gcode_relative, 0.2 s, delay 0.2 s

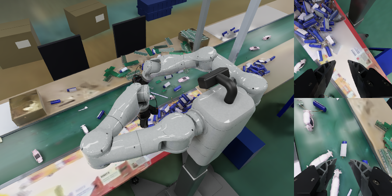R 559 56 69, 29 31 -90, 91 -39 16, 39. L 250 180 150, -8 -11 -99, -82 57 0, 34. Camera -264 496 1050, 56 -35 -75, -53 -85 0

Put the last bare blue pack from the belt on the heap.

T1 G91 G1 X12.7 Y24.0 Z-18.6 A2.0 B-1.0 C-1.4 S39.7
T2 G91 G1 X0.0 Y-0.1 Z-0.3 A0.0 B0.0 C0.0 S34.8
